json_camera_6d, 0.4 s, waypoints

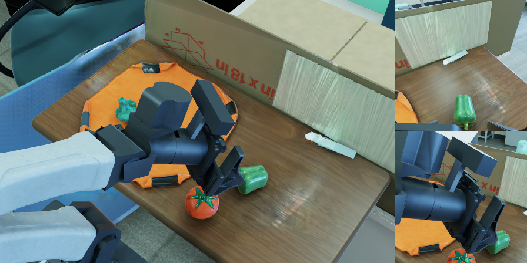R 54 59 835, 82 5 56, 36 72 -60, 73. Camera 759, 0 -64 -77
{"arm": {"position": [0.054, 0.059, 0.835], "rotation": [0.433, -0.697, -0.572, 0.365, 0.716, -0.596], "gripper": 0.073}}

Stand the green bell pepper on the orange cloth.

{"arm": {"position": [0.097, 0.091, 0.889], "rotation": [0.432, -0.705, -0.562, 0.387, 0.708, -0.591], "gripper": 0.073}}
